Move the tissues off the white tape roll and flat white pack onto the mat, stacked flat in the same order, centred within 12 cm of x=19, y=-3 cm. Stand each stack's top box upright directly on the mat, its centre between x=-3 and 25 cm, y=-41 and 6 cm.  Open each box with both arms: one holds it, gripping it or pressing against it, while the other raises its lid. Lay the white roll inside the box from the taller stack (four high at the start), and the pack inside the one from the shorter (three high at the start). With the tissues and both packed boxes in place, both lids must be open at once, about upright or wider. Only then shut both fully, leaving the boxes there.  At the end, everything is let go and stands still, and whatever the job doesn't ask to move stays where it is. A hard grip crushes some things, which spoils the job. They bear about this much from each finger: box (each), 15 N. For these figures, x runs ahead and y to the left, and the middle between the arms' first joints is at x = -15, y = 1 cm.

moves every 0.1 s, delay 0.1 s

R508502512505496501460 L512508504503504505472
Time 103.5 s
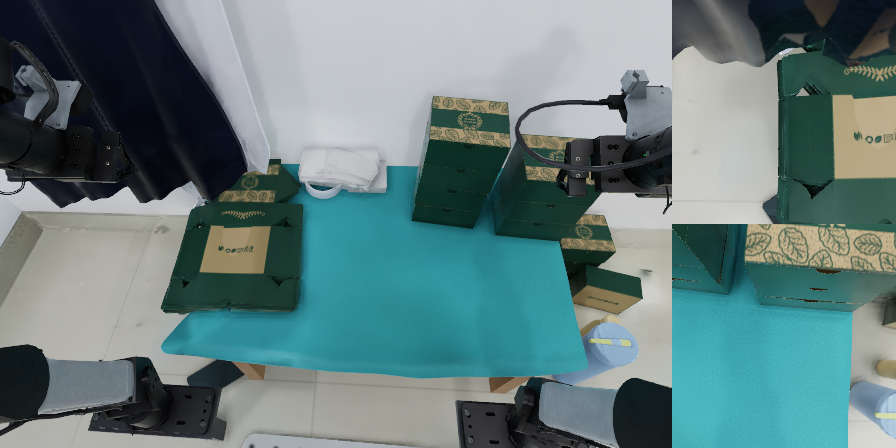C557 R584609335504588548600499493098 L406608347502588548600500496098

R515504523510491503460 L523517508506509509472
R512504520509491503464 L519516504504507508487
R511507520509487503481 L517514500504506509500
R515507525512485503492 L519514504507506511500
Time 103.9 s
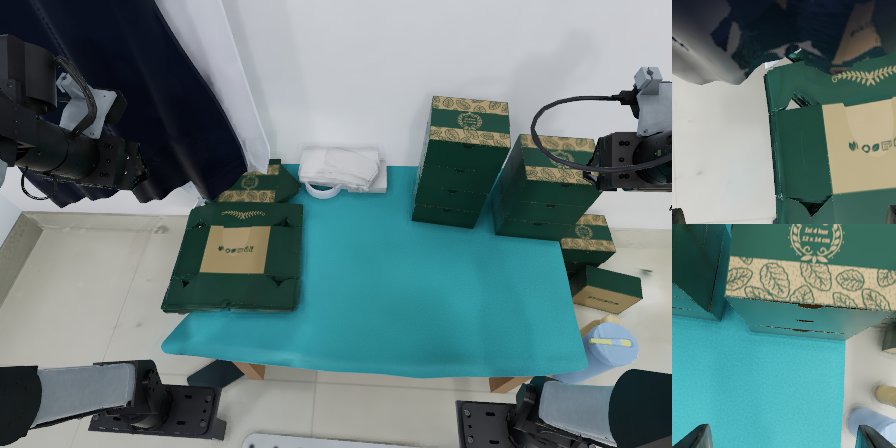C557 R590611341501584555600501496045 L413614350501586551599507486071

R516508526511485503500 L521516503507507511500
R516511526510484504500 L520517502507506511500
R517510528512483504500 L519517503507506512500
R520510528513484504500 L520517502507507512500
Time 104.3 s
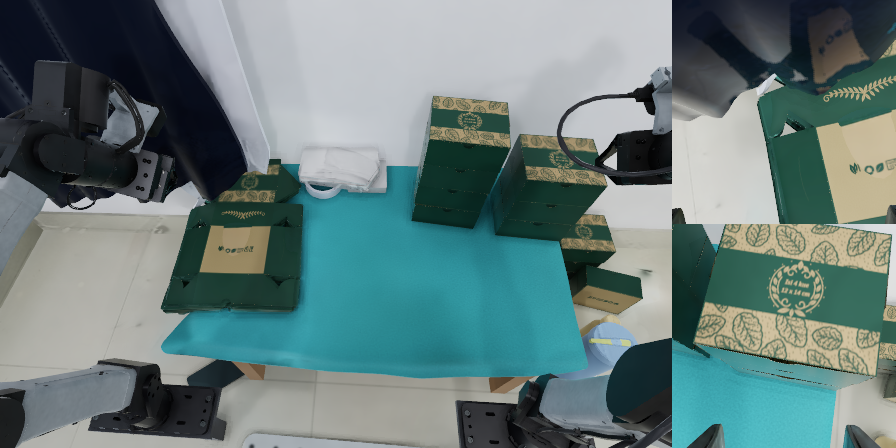C557 R598614349493577563600504506041 L422620353499581558595519476071

R519512527513483504500 L519517503507507513500
R519512527514483504500 L519517503508507513500
R519511527514483504500 L519516504508507513500
R519513527514483505500 L519517503508508514500
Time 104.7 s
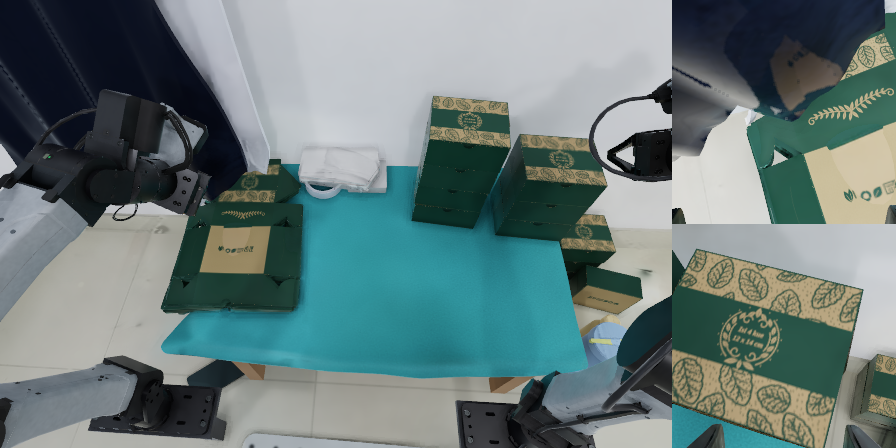C557 R608619358483569571598506518041 L432626355497576565589531468071

R520512528515483505500 L520517504508509515500
R520506528517484503500 L519518504507509515500
R520501530519484502500 L520520505507509515500
R520499531521484501500 L522524506507509516500
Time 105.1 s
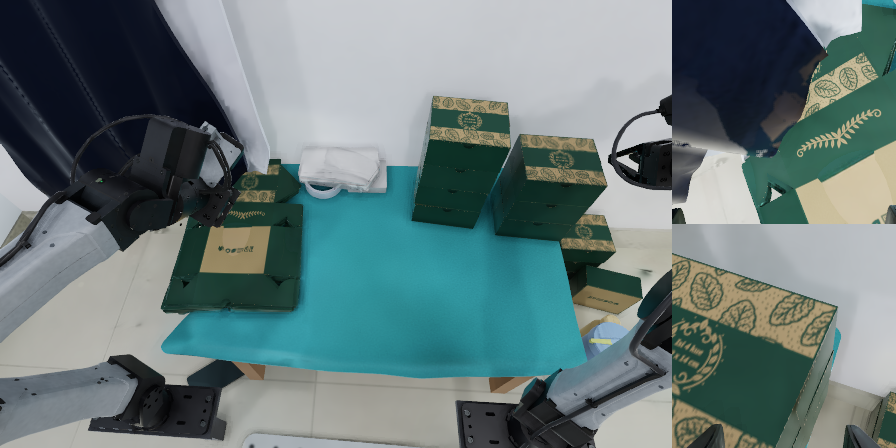C557 R615629365470562573595511529041 L440631357497570571582543462071

R519498528519485501500 L520524505506509516500
R518503527519484502500 L521525505506509517500
R518504529521484502500 L523525507507510518500
R514502524519486502500 L519523505506509516500
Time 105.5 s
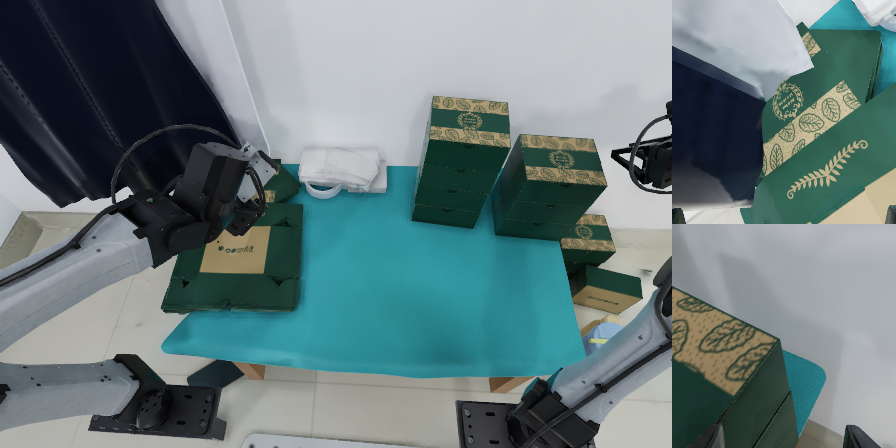C557 R623635374457548576589510544041 L451638360498561579570557458071

R511503522518487502500 L518524505505509518500
R510501523519487502500 L522524507507510518500
R508498519517489501500 L519521505506509516500
R504495511513492501500 L518526504505510518500
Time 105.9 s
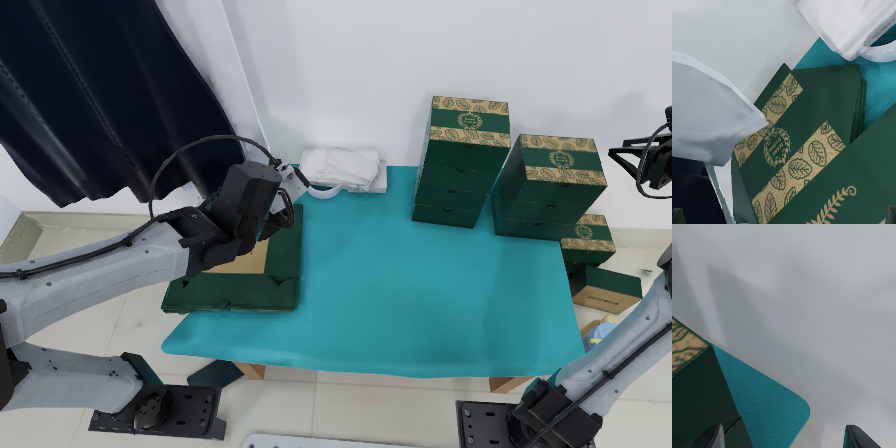C557 R627642382446537576583507555041 L461645363500554584558569456071

R502489505510495500500 L522524507507511518500
R502484503509497499500 L519522506505510517500
R502486502507498499500 L518527505504510519500
R503488502505498499500 L522525509507511519500
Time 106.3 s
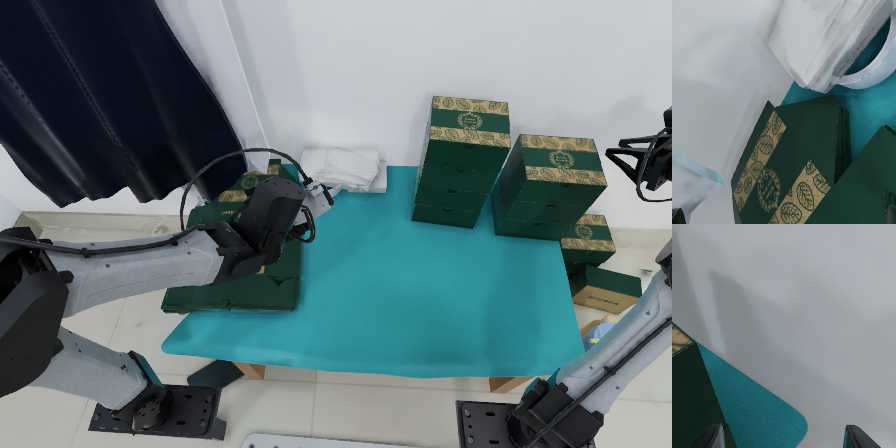C557 R627643383443532575581505559041 L470651366503547588543579456071

R503489502505498499500 L519522506505510517500
R503492502504499499500 L518527506504511520500
R502498501 L522524510507512519500
L519521508505510517500
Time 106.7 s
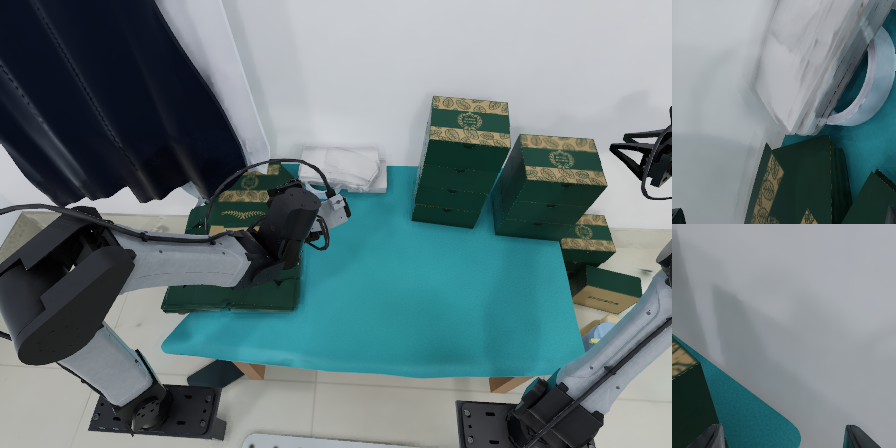C557 R627639383442529576580502560041 L478657370508540591528587459071

L521524510505512519500
L526516515508513516500
L525513514507512514500
L524513513505512514500
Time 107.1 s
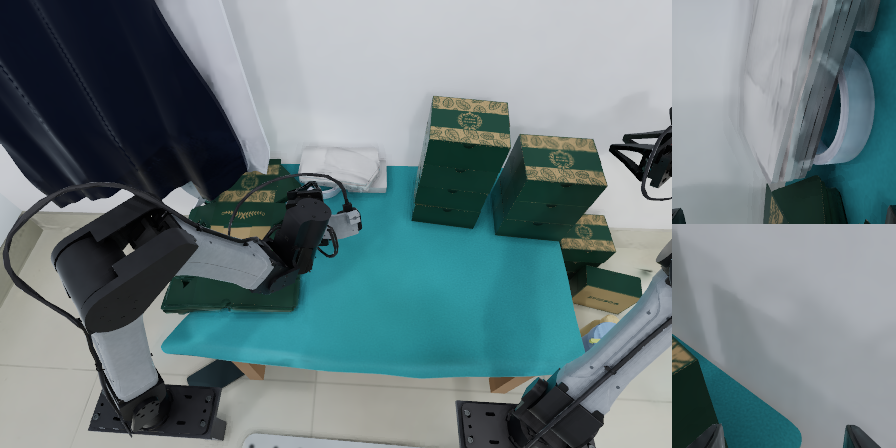C557 R627640384442529576580503560041 L484665373511536593510592463071

L524507514506511511500
L524505515506511510500
L519505512505509508500
L515503512503507506500
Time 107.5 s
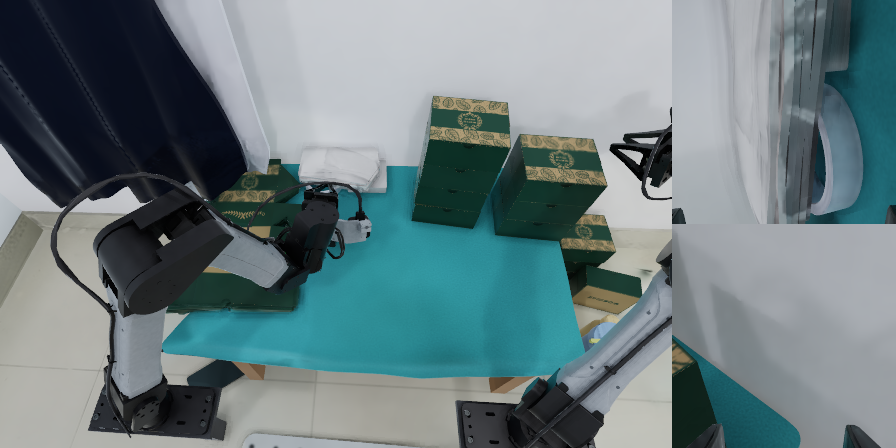C557 R627640384442529576580502560041 L489669376516533593497594467071

L511500513502504503500
L508498514502503501500
L505499512
L504500511
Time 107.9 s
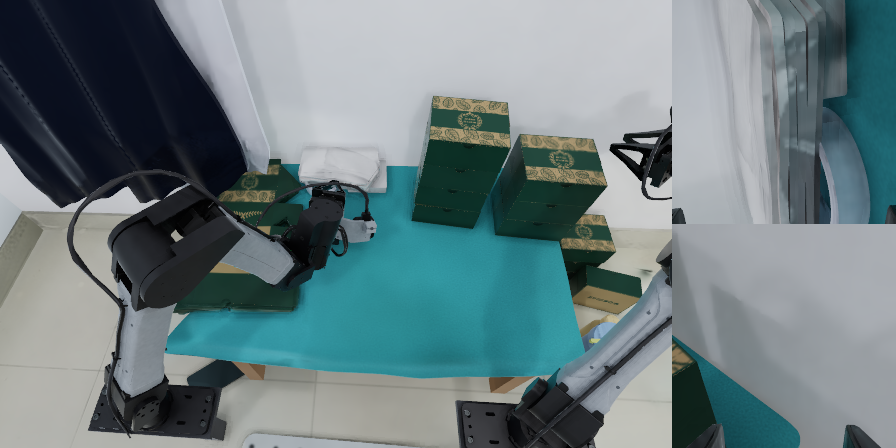C557 R627640384442529576580502560041 L492671379519532593490595469071

L505499512
L506498513
L505498513
L504499510
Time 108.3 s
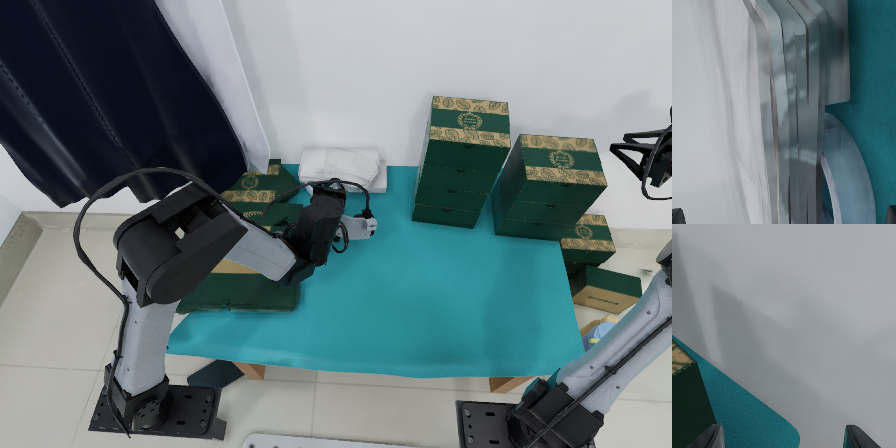C557 R627640384442529576580502560041 L493672381519532593490595470071

L503499508
L503498506
L503498506
L503498506
L503498506
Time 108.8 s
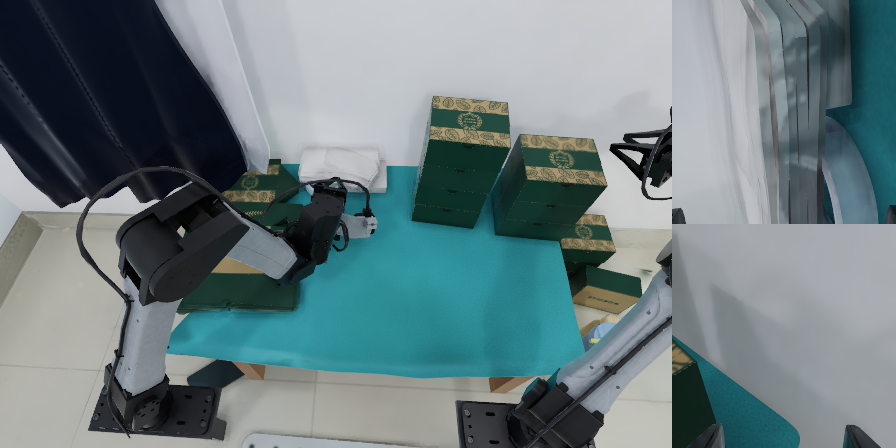C557 R627640384442529576580502560041 L493672382519532593490595470071

L502498505
L502498503
L502499501
hold
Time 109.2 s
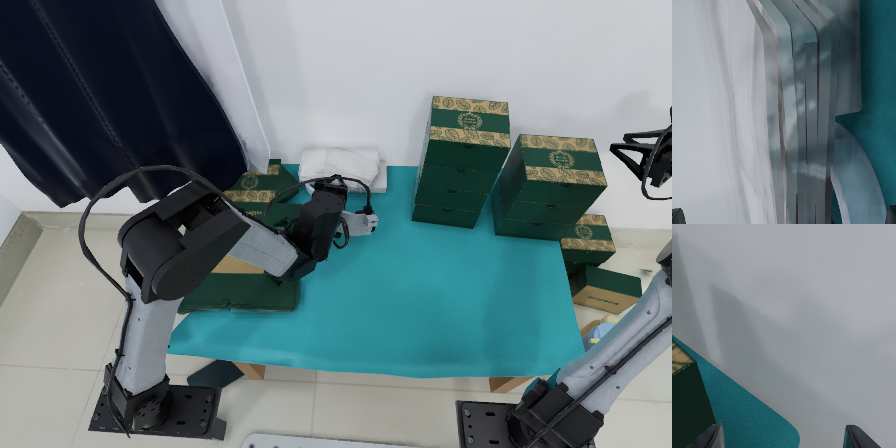C557 R627640384442529576580502560041 L494672383520531593490595470071

hold
hold
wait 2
R499500500500500500460 L501507503502499499500
R500499500501500500460 L502514507504498499500
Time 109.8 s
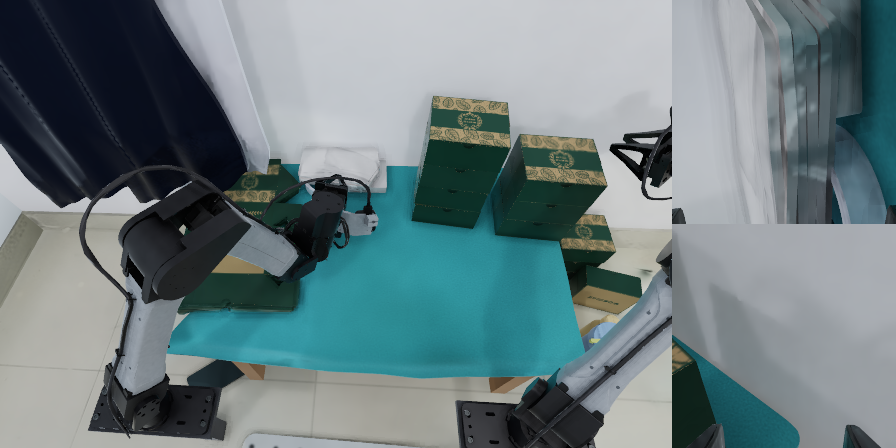C557 R627640384442529576580502560028 L494671384520530593491595471071

R499500499500500500486 L501516511502498500500
L500513514
R499500499 L500502518
R498500499 L501498519
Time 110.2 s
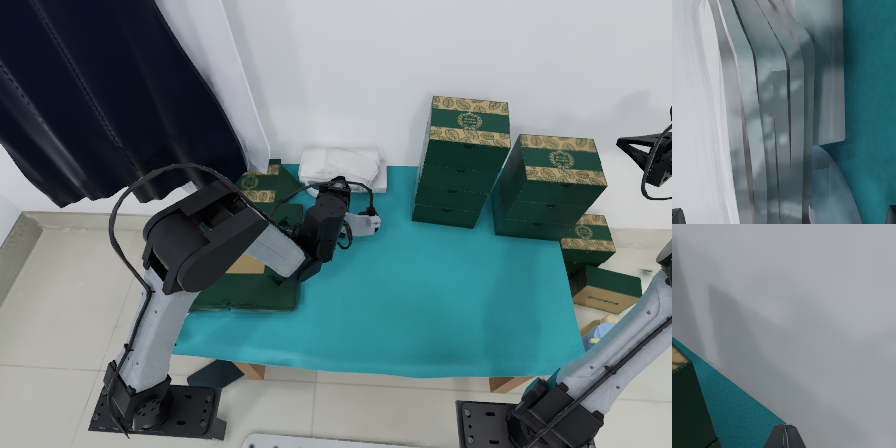C557 R628640384442529576580501560000 L495676386520528594492596473071

L501501517
L501504515
L501504510
L501503508
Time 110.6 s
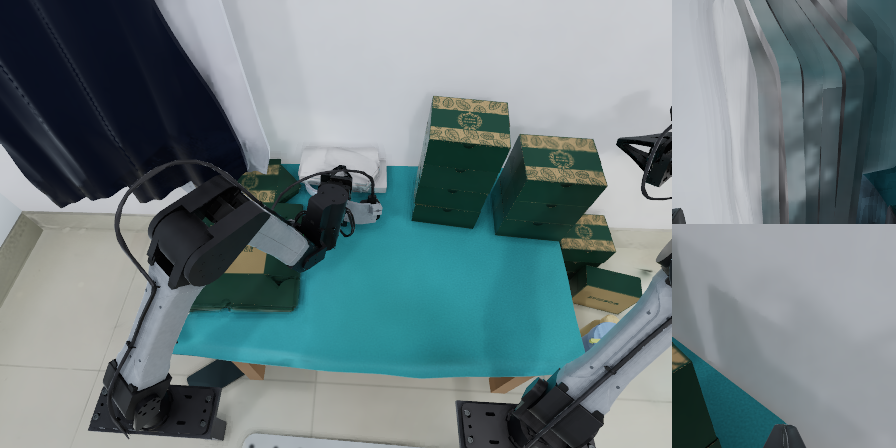C557 R628640384442529576580501560000 L496675393519527595493596474071

L501503507
L501503508
L499503506
L499503506
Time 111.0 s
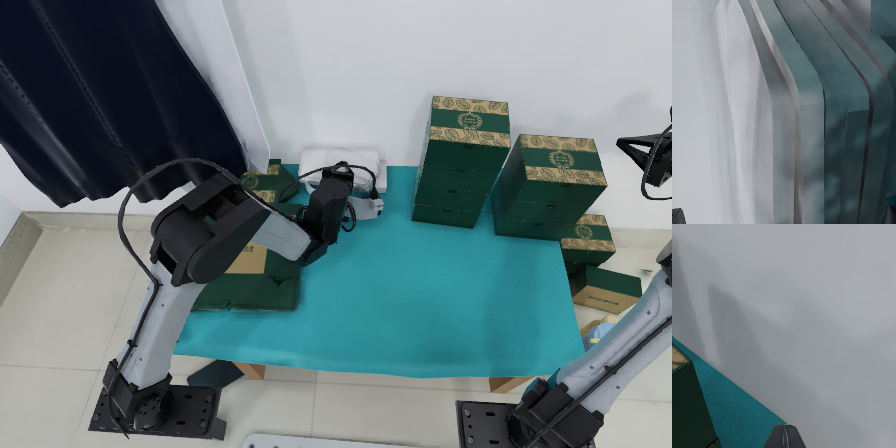C557 R628640384442529576580501560000 L497675396519527594493596474071

L499503507
L499502509
L498503506
R500498500 L497502504
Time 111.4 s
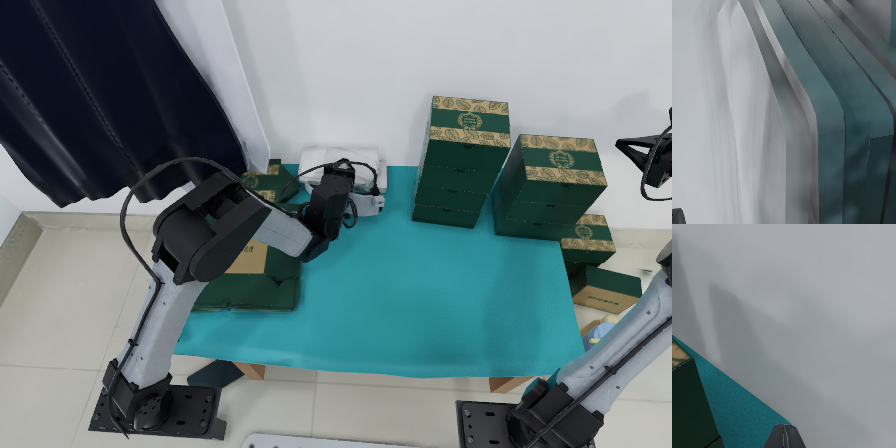C557 R627640384442529576580502560000 L498674398520527594493596474071

L497503502
R500498500 L497503502
R500498500 L497503501
R500498500 L497503501
R500498500 L498503501
R500498500 L498502501
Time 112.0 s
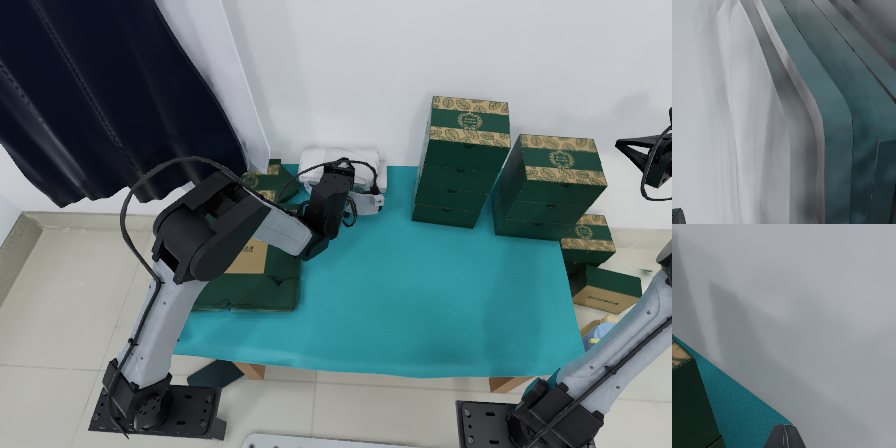C557 R627640384442529576580502560000 L498675399520527594493596474071

L498501500
L499501500
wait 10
L500500500500500500495
L499500500500500500495
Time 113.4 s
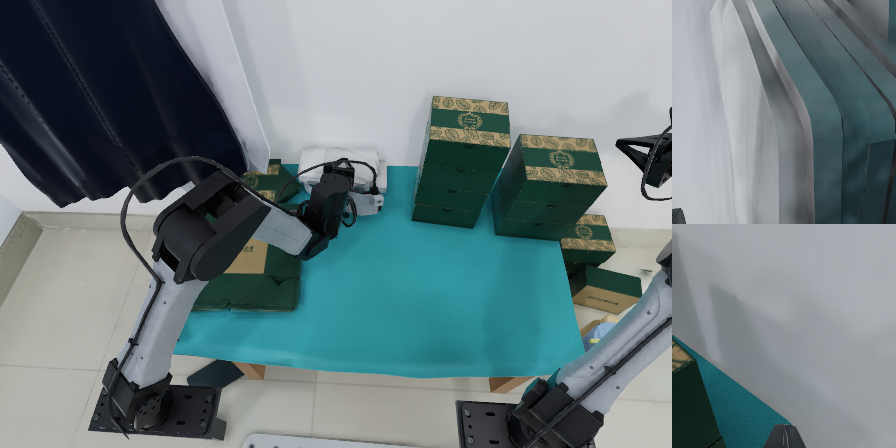C557 R627640384442529576580502560000 L498675399520528594492596473070

L500499500500500500490
L500499500500500500490
L500499500500500500490
L500499500500500500490
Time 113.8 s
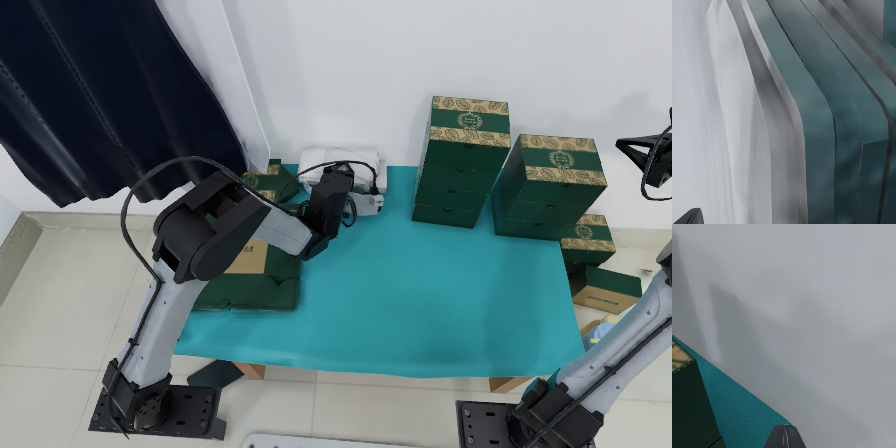C557 R627640384442529576580502560000 L497675399520528594492596473057

L500499500500500500490
L500498500500500500490
L500498500500500500490
L500498500501500500490
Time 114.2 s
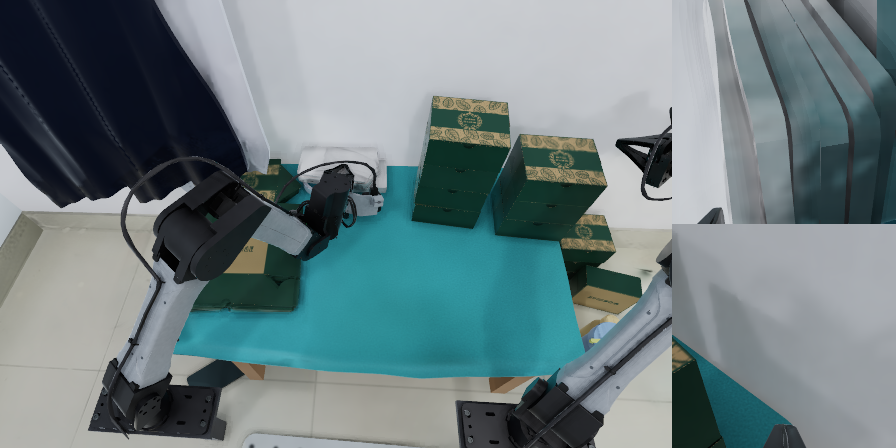C557 R627640384442529576580502560000 L497676399519529594492596472042

L500497500501500500490
L500498500501500500490
L500498500500500500490
L500500500500500500490
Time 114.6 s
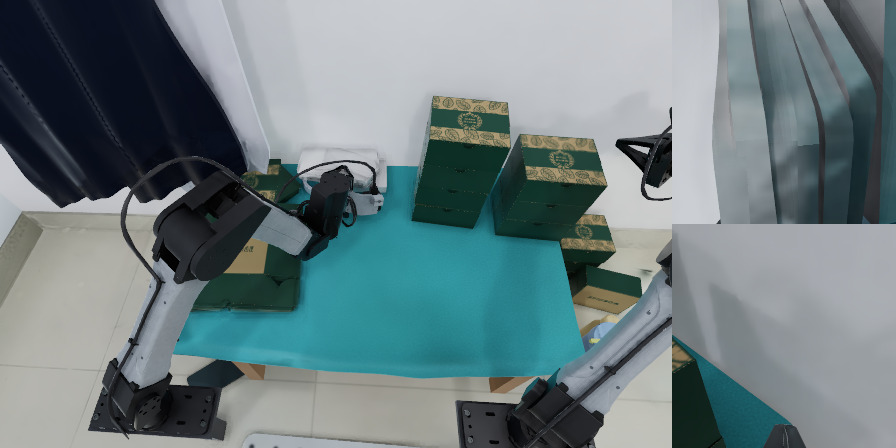C557 R627640384442529576580502560000 L497675399519528594493596473031

L500501499499500501490
L500502499499500502490
L500503499499501503495
L500505499499501503495
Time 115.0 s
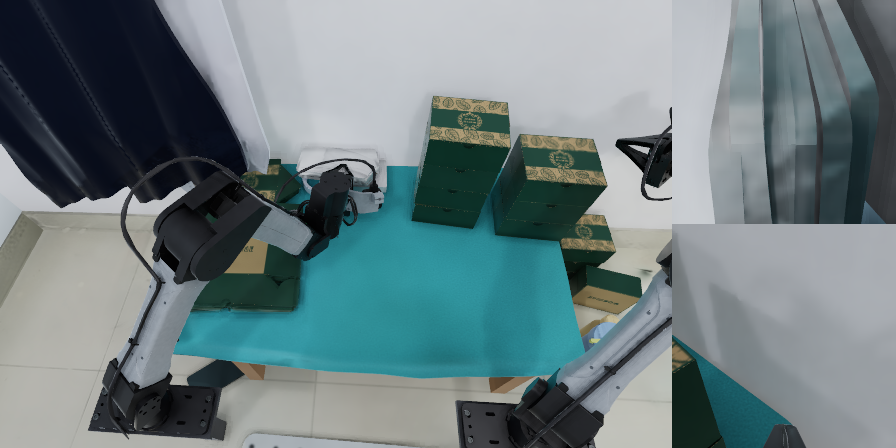C557 R627640384442529576580502560000 L497674399518526595496597474029

L499502497503501502495
L499499495507501502505
L498497492509501502500
L499495490509501502500
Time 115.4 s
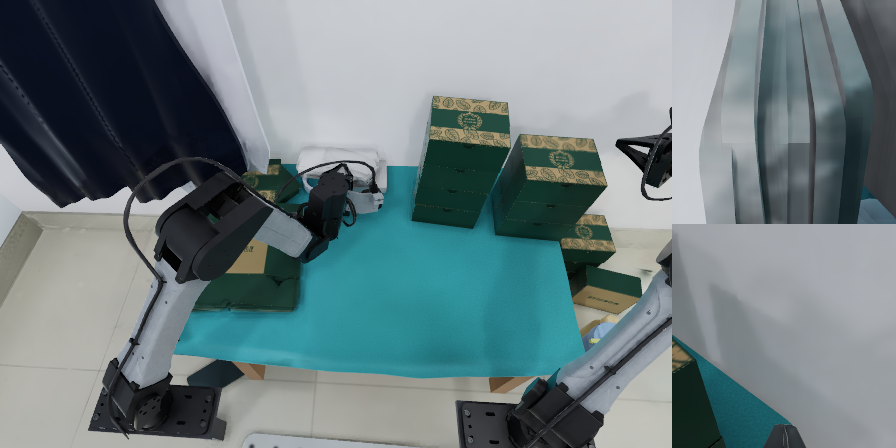C557 R627640384442529576580502560000 L497673399519521596497598479028

L499491488508501502500
L499491487506500502500
L498490486505500502500
L499488485504500501500
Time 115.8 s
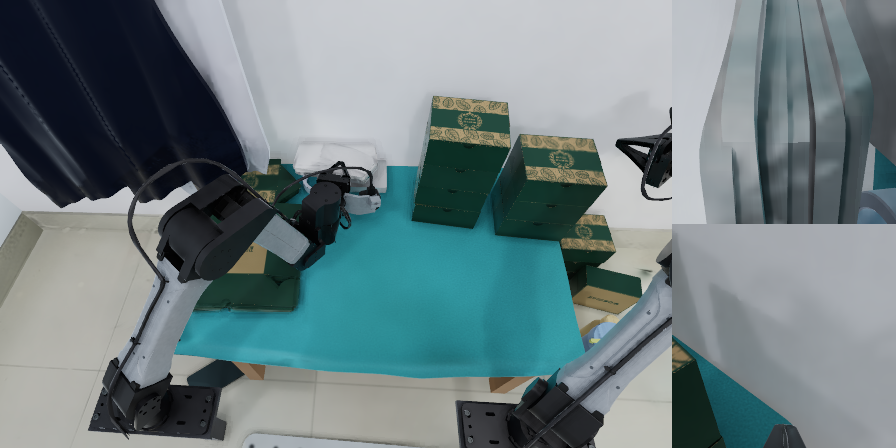C557 R627640384442529576580502560000 L496670398519512597497599488028

L508487474501504501500
L517484465498507501500
L524481458498507499500
L526478456499505497500
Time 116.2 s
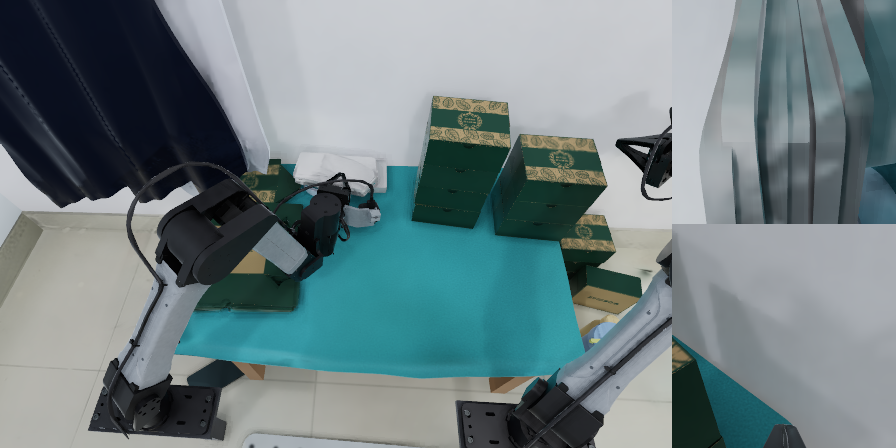C557 R627640384442529576580502560000 L496673392521516596491599486028

L519484464500503496500
L513490465499499496500
L511492463499497496500
L506489469500495496500
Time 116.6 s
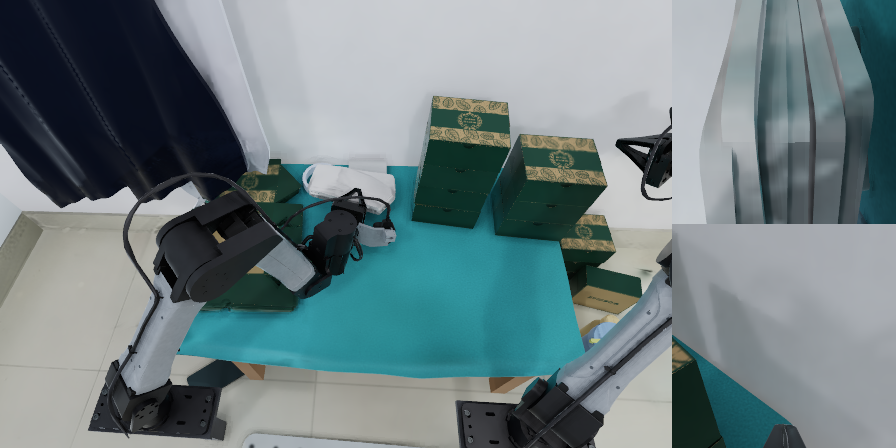C557 R627640384442529576580502560000 L505672379527519594489598484028

L506489468501495495500
L503490471501495495500
L500490474501494495500
L499487480501495495500
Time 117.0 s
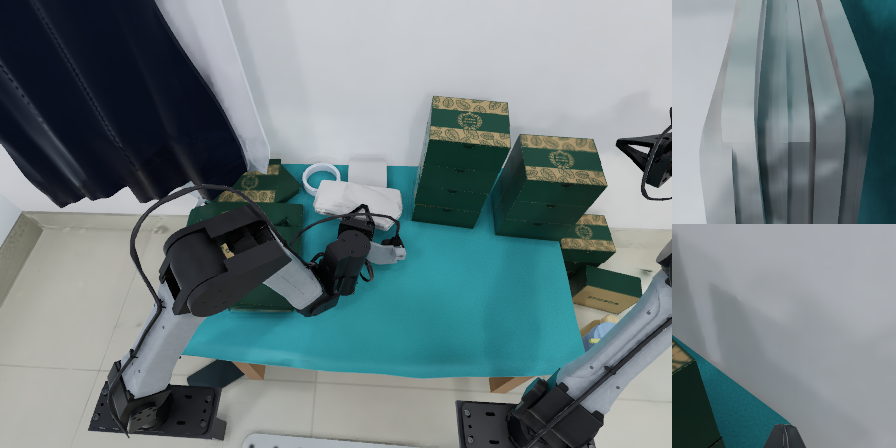C557 R627640384442529576580502560000 L508674369525520595488598483028

L497491486499496495500
L496494490497496496500
L497493492498497496500
L499490493499498494500
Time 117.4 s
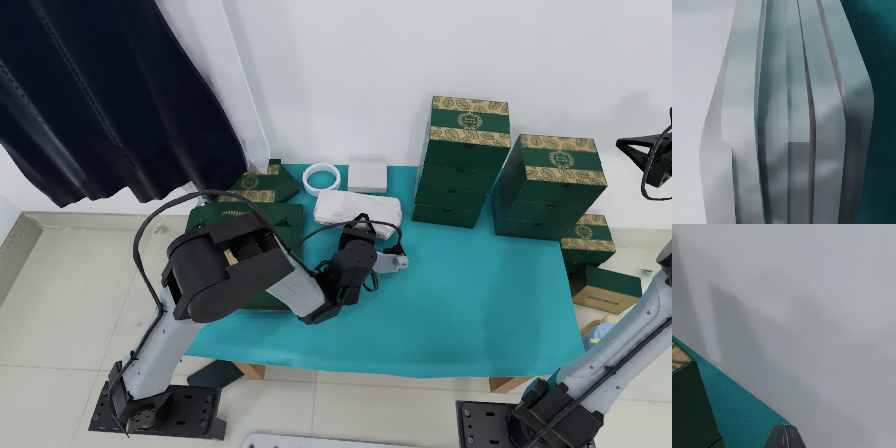C557 R627640384442529576580502560000 L508676366522523595487597480028

L500492493498499495500
L500494493498499496500
L501496493499499497500
L501499493
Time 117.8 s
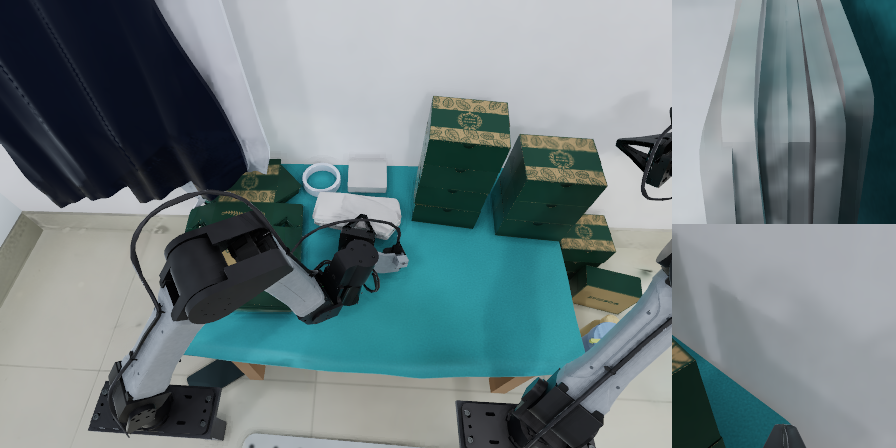C557 R627640384442529576580502560000 L507677366521524595490597477028

L501498493
L501499494
L501499494
L501499494
L501499494
L501499494
L501499494
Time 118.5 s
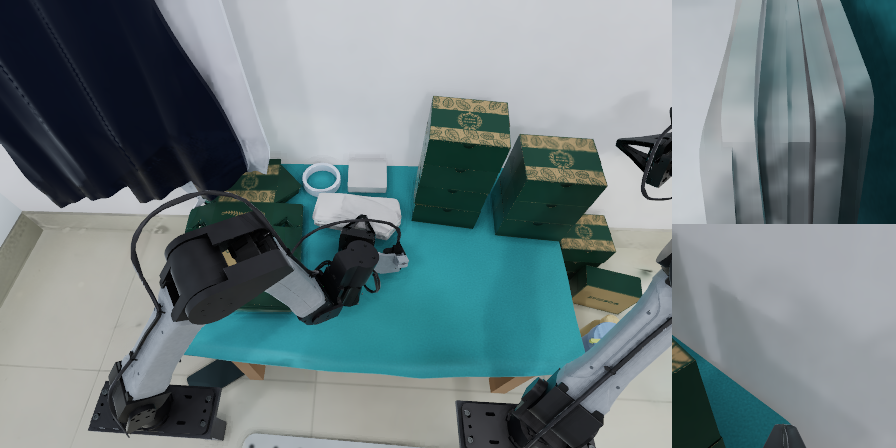C557 R627640384442529576580502560000 L507677365521524595491597477028

L500499496
L498499498
L498499499
L498498499
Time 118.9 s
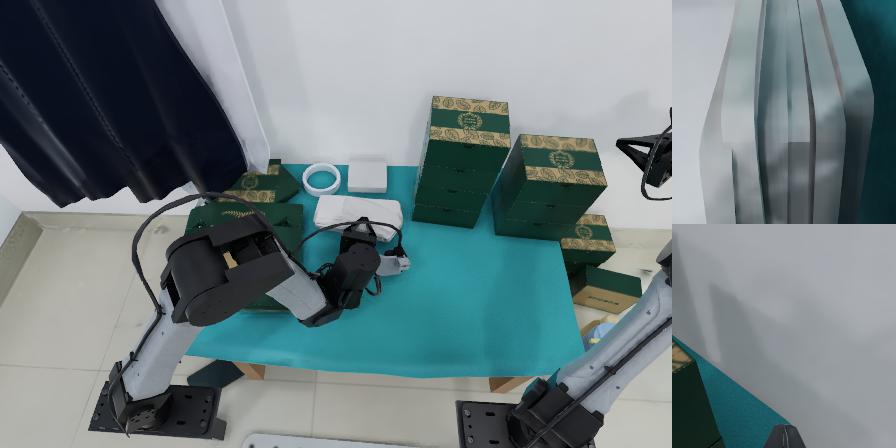C557 R627640384442529576580502560000 L508677364521524595491597477028

L499498500
L499498500
L499498500
L499498500
L500498500
hold
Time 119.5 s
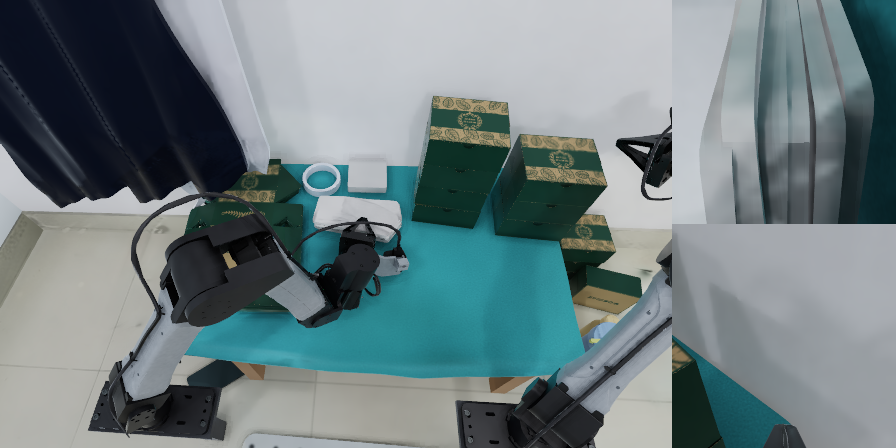C557 R627640384442529576580502560000 L507677364521524595492597477028

L500498500
L500498500
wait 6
L501499502492500501531
L502499504484500503531
L505493503481500498516
L508496500480500494500
